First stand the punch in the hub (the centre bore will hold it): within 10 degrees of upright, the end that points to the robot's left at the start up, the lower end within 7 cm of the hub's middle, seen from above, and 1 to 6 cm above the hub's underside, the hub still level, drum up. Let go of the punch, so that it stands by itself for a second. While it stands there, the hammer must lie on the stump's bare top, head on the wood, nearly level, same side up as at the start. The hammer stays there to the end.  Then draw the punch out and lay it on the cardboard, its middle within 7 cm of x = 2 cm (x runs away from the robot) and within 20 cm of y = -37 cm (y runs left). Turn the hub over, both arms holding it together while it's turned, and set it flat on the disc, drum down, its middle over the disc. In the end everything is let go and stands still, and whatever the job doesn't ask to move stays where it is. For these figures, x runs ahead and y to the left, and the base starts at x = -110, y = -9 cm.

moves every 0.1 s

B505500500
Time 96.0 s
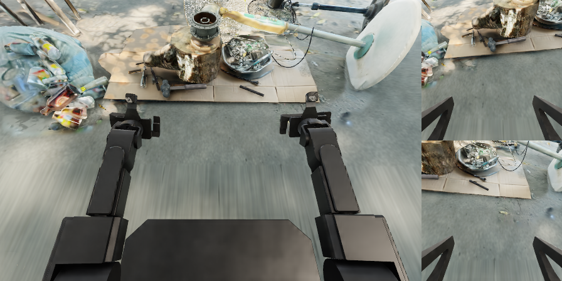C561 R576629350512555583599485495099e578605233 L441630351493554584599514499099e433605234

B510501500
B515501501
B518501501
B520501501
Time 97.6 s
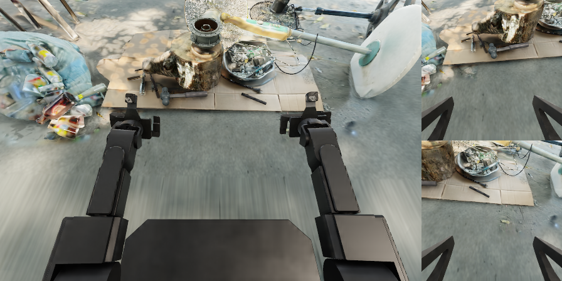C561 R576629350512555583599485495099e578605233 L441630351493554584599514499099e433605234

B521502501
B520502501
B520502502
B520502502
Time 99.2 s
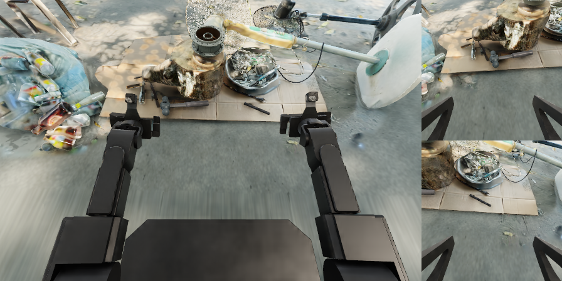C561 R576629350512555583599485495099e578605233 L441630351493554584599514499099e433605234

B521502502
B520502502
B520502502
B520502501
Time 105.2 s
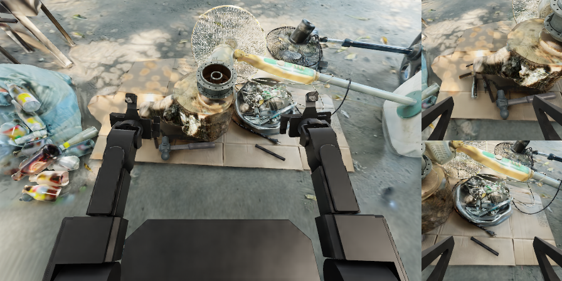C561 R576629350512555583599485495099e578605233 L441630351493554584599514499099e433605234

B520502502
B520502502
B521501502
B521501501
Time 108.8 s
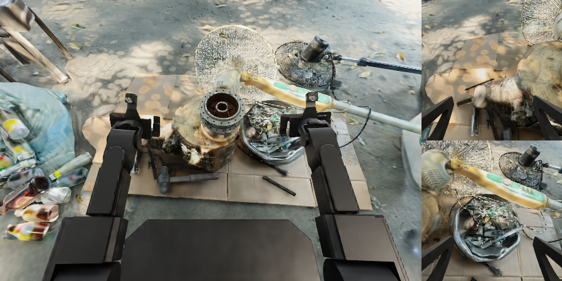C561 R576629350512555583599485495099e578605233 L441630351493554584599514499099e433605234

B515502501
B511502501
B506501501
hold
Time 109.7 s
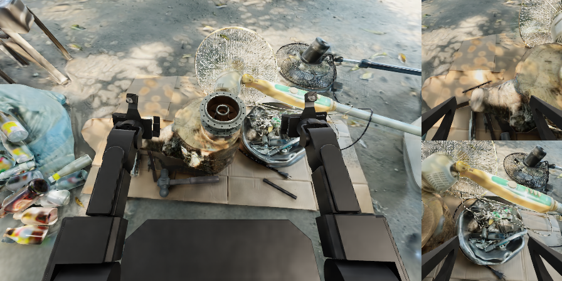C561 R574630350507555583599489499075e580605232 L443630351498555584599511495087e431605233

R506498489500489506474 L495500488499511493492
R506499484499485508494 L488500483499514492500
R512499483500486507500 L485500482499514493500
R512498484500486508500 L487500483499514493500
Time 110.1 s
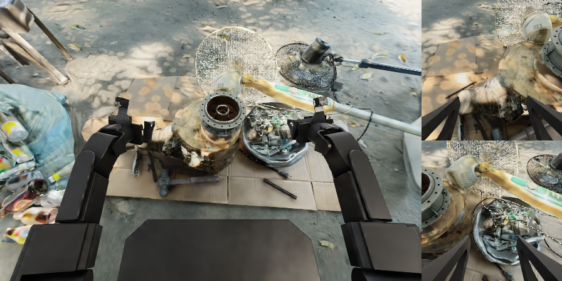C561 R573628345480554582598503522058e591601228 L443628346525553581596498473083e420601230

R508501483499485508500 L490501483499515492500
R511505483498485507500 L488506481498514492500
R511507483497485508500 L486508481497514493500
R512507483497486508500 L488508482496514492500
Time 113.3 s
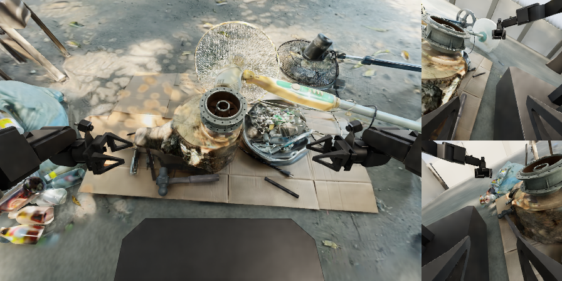C561 R577629315401510507511544589058e616561277 L437629316599510503507455411083e395562278

R501514502e496510505 L498513503e503508507
R500509503e499510504 L502510504e502508506
R500513501e496509505 L499510502e502507506
R500511501 L499509501
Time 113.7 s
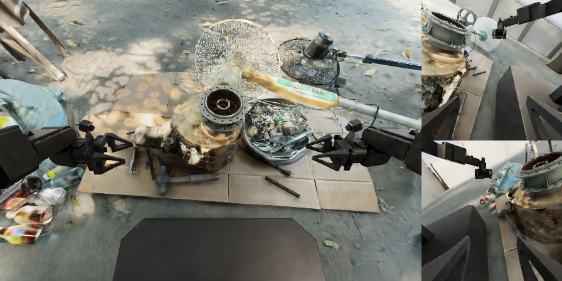C561 R577629315401510507510544589058e615560278 L437629316600509504508454411083e396561279

R501510501 L498507503
R501508502 L499507503
R500508503 L499513504
R500511502e501514499 L499513502e500511503
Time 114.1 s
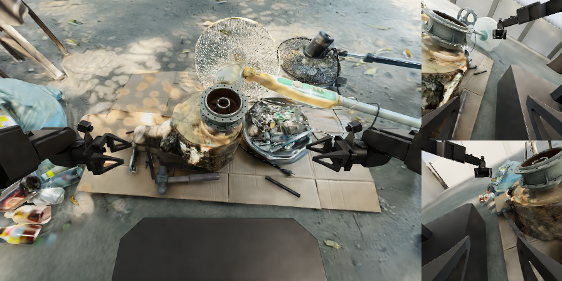C561 R577630315401511506510544589058e615560279 L437629316599510504508454411083e396561280

R499512503e498513501 L501510503e500509503
R499512503e499513502 L500507503e498509501
R500513500 L499508503
R500512501 L498508503
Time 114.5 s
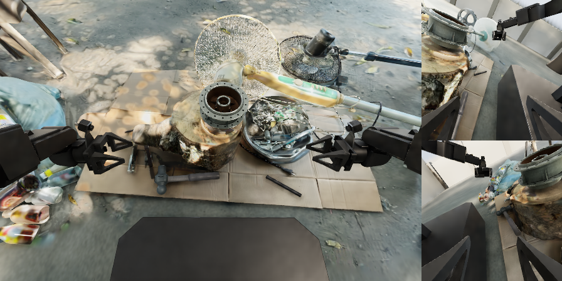C561 R577630315401511507511544589058e615560279 L437629316599510503507455411083e396561280

R500511501e502513499 L498517502e503514503
R499511503e501515500 L500511504e501513503
R499513503e498514502 L500511503e500510503
R500514500e499513502 L500508503e498509502
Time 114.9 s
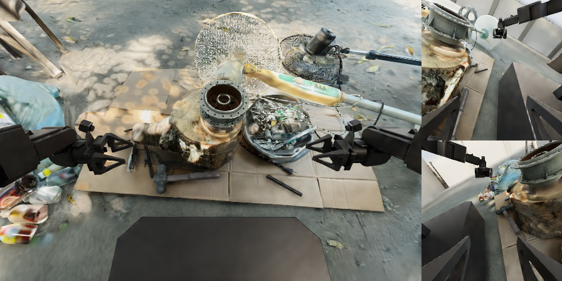C561 R577629315401511506510544589058e615560279 L437629316599510504508454411083e397560280

R500512501 L499508503e498510501
R499511502 L498510502
R500511502 L498516502
R501511502e501513500 L499514501e500512502
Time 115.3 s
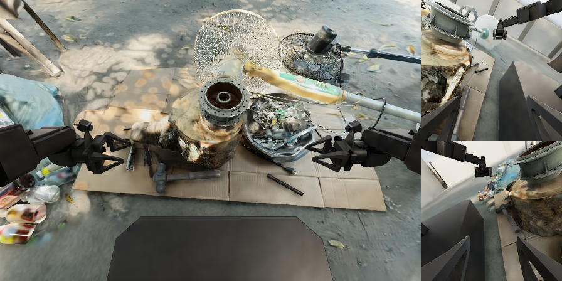C561 R577630315401511506511544589058e615560279 L436629316599510504508455411083e397560281

R500511503e499512502 L502511501e500509502
R499512502e497510504 L501509502e502508504
R499508502 L499506502
R500509501 L497506502
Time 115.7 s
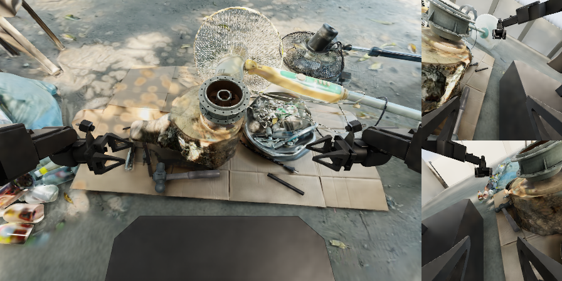C561 R577630315401511506511544589058e614559280 L437629316599510503507454411083e397559282

R500507502 L498506503
R500508502 L498514504
R500511502e501513500 L498515502e501513502
R499513502e498514502 L501511503e500511502
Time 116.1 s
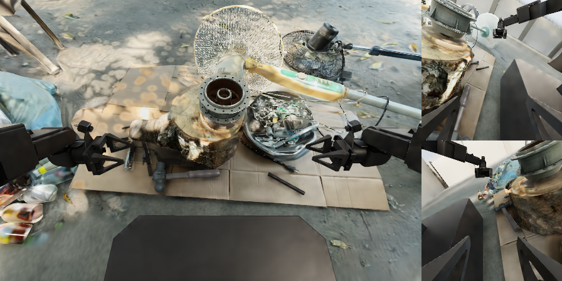C561 R577630315401511506510544589058e614559280 L436629316599510504508454411083e397559282

R500513501e499513501 L502507503e496510499
R500511502e501513500 L502507503e497510499
R500510502 L499507503
R500511501 L498517502
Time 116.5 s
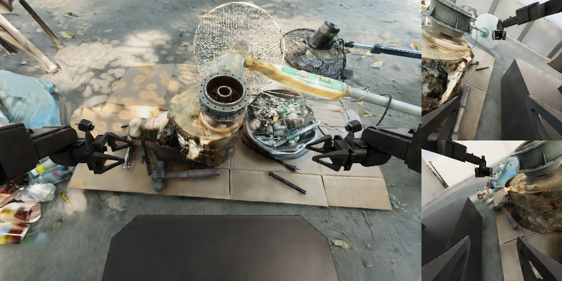C561 R577630315401511506510544589058e614559280 L437629317600509504508455411083e397559282

R501512501 L498515501e501513502
R499515501e497514502 L501512501e501511503
R500513501e499513502 L502508502e497509500
R501512502 L500508502e497510499
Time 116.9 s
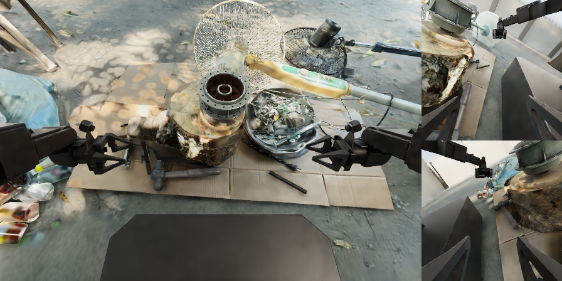C561 R576629315401510506510544589058e614559280 L437629316599510504508454411083e398559282

R501511502 L498509502
R500511502 L498517502
R501511502e501513500 L499515501e501513502
R499513502e498514501 L501513500e501511502
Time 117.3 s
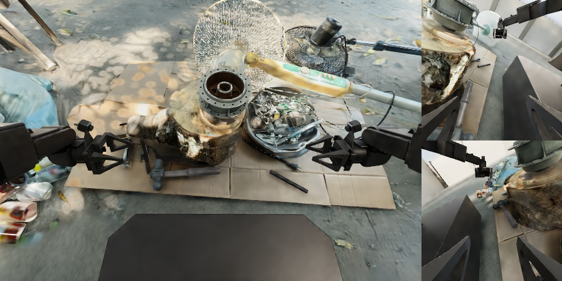C561 R577630315401511506510544589058e614559280 L436629316599510504508454411083e398559282

R500513501e499513501 L502511501e500511502
R500512502 L501508503e501508502
R501509501 L500505503
R500508502 L499505503
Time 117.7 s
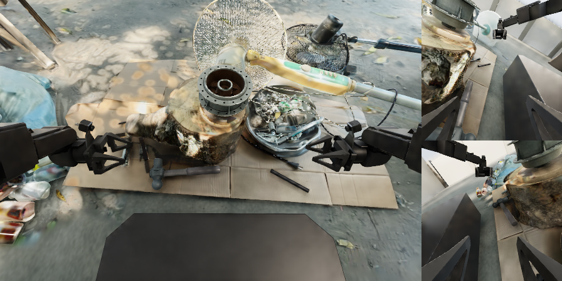C561 R577630315401511506510544589058e614559280 L437629316599509504508454411083e398559283

R501507503 L499507502
R500509502 L500514502e502513502
R499512502e501514500 L501511504e500514501
R498514501e498514501 L500511502e499511501
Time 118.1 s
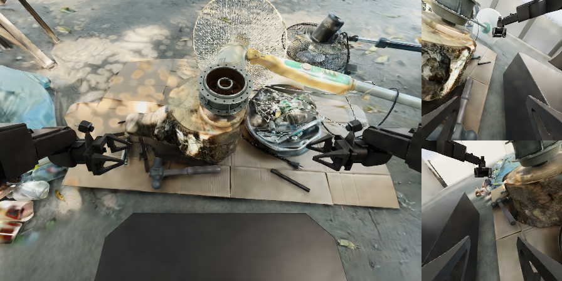C561 R577630315401511507511544589058e614559280 L437629316599510503508454411083e398559283

R498513500e500513501 L500508503e497510500
R499512500 L499507503e497510500
R499511500 L498508503
R499510501 L498515503
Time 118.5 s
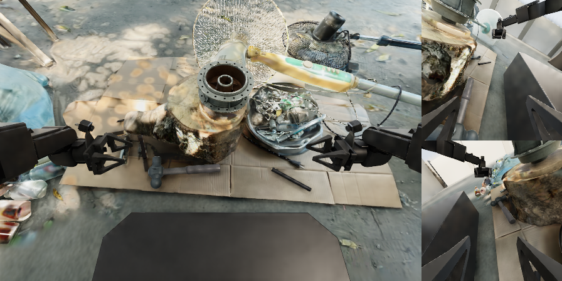C561 R577630315401511507511544589058e614559280 L437629316599509504508455411083e398559283

R499511501e501513500 L499513502e500513501
R499512502e499513501 L501511501e500510501
R499512501e500513501 L501508502e497510500
R500512501 L500508502e497510500
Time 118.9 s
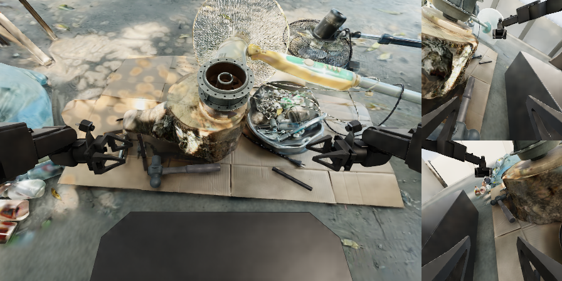C561 R577630315401511506511544589058e614559280 L437629316599510504508454411083e398558283

R500511501 L498509502
R499511501 L498515503
R500512501 L499513502e500512501
R500512502e499513501 L502511501e499510501
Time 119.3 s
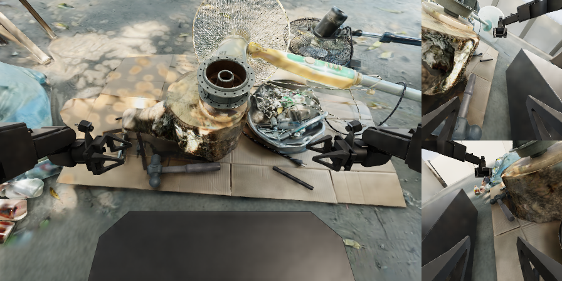C561 R577630315401511507511544589058e614559280 L437629316599510504508455411083e398558283

R499512502e498512502 L501508503e501509502
R499512503500500496500 L501509501502501504500e496505497
R498512503499499492500 L502510501503500508500
R497510505498500488500 L507505502506498510500
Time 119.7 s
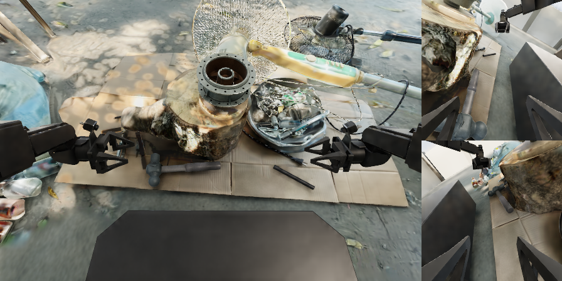C561 R576634315402521504514545588058e615559280 L439631318598520504512459410083e396557281

R496509507498500485500 L509508497506499514500
R498507506499500485500 L510508491506501514500
R500508504499500484500 L514507492506501514500
R498511501498499484500 L517506493506501513500
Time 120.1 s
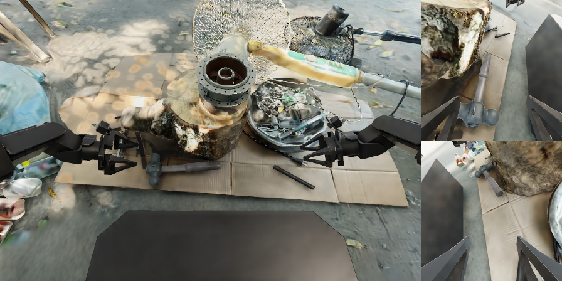C561 R575638318411546503525543587058e619556277 L442636318589544508522472406083e387555273

R497512499498499484500 L517507491506502513500
R495512500498499484500 L517507492505501514500
R496511497497498484500e505492500 L517506492505501514500
R495511498497497484500e503492503 L518506491506502514500
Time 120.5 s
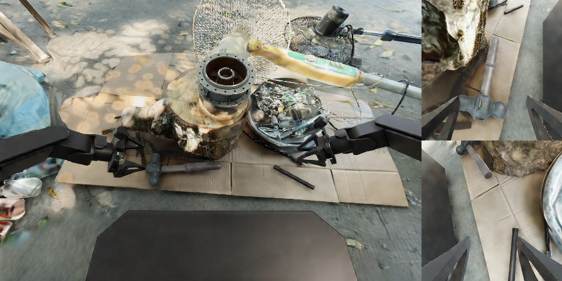C561 R574644319426567501536539585058e621555275 L446641317575564512526487404083e384553269

R495511498497496482500 L518507491506502514500
R493508504498498484500 L519507490505502514500
R493508501498497484500 L518508491505501514500
R493510501497498483500 L517508490505502515500
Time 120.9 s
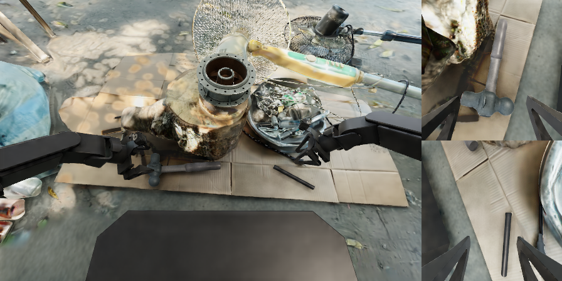C561 R575650320448585496545532583058e621553277 L450644317557580520528503404083e383554267

R490509501497498484500 L518510489505502515500
R487509503498497485500 L522509490505502514500
R484510503498497485500 L526512487504503514500
R484510503497497485500 L528512487504503513500
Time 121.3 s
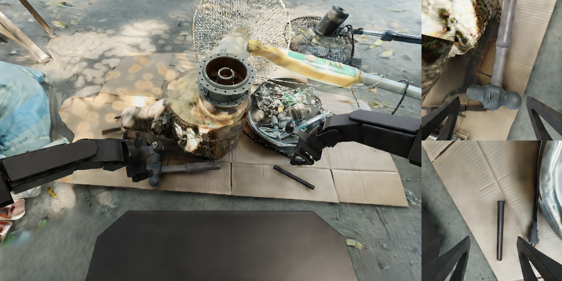C561 R575655321472596491552522582058e617554281 L453648317534590528526520405083e386558268

R486510503497497485500 L525512488504503514500e515524501
R487511504498497484500 L523513488504503515500e517525502
R488511503498497484500 L524512490505501513500
R488511503497497484500e476515512 L524510493506502513500
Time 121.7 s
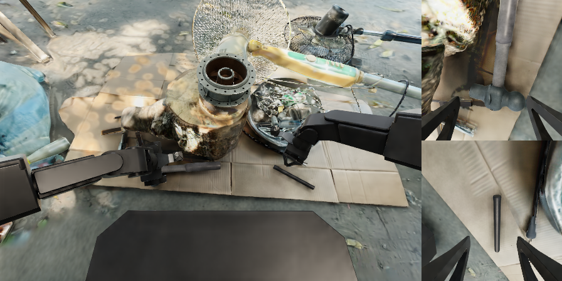C561 R573659322498599486555513583058e610557286 L458652316511592537518535408083e393566270

R490511504498497484500e476515511 L521513489504502513500
R491509504499499491500 L517512488501502508500
R496509500498499492500 L514510490500501506500
R502510501498500490500 L507509494502500508500
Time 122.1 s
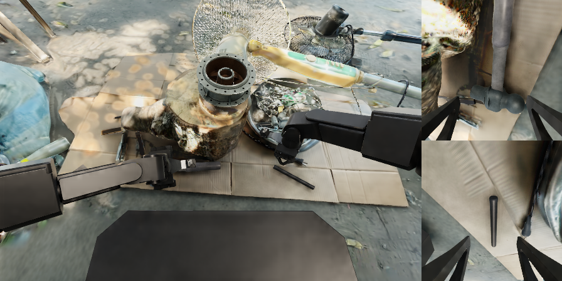C561 R570661324513598484555506583058e603560290 L463654315499591542511541410083e399571272

R499510501499500491500 L511510493502501507500
R496509501499499492500 L511511491501501507500
R498507499499499495500 L506510493500501505500
R500508500499500494500 L505510494500500505500
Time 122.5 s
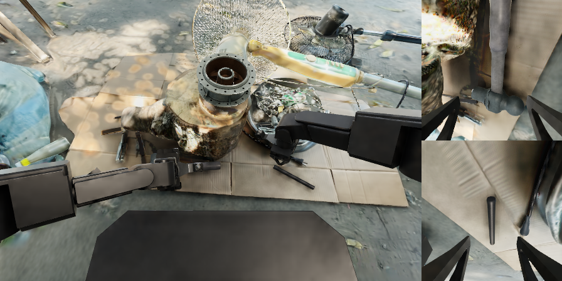C561 R570663324522596483555502583058e598562292 L466655314491589545507545411083e403575274

R501508500499500491500 L504510495501500507500
R498508499499499494500 L508510493500501504500
R496506498 L506508492
R501504498 L500506494
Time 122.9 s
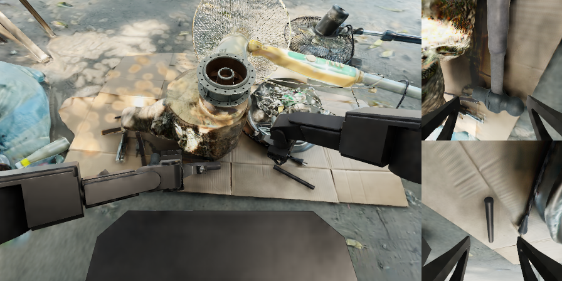C561 R569664325528595482555499584058e594563293 L467656314487588546505547412083e406576275

R503504497 L499506495
R501504497 L499506495
R501504497 L499506495
R501503498 L500505496
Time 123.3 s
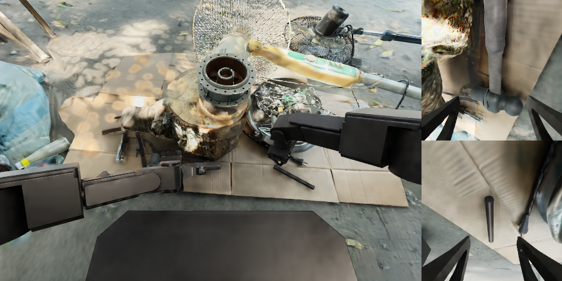C561 R569664324528594482555500584058e594563293 L467657313487588545505546411083e406577274

R500502499 L500503498
hold
hold
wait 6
R501506498 L500506503500500500471
